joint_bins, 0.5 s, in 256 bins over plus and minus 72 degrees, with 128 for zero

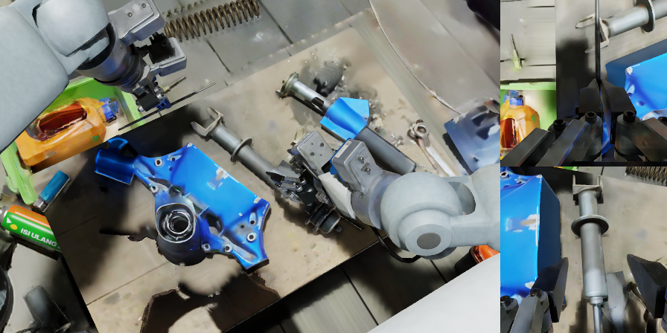R joints -59 24 -19 137 72 -24 49, 369 -148 108, 67 22 -71, 30 -95 0, 52. L joints -45 -76 101 -75 -71 29 44, 533 -29 157, -1 -28 -96, -100 1 1, 4. Camera 118 54 967, 30 -17 -94, -50 -87 0

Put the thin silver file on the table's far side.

128 128 128 128 128 128 128 130 156 118 125 155 140 120 126 0
